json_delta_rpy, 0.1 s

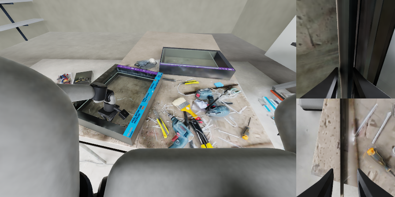R 236 -480 188, -2 25 -97, 100 4 -1, 31. L 391 282 70, -26 21 -94, -89 33 32, 19. Base. Camera 63 61 588, 70 -1 -71, -1 -100 0

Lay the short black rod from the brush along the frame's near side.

{"left": {"position": {"x": 0.2, "y": 0.5, "z": -0.9}, "rotation": {"roll": 0.1, "pitch": -0.2, "yaw": -0.1}, "grip": 0.00}}
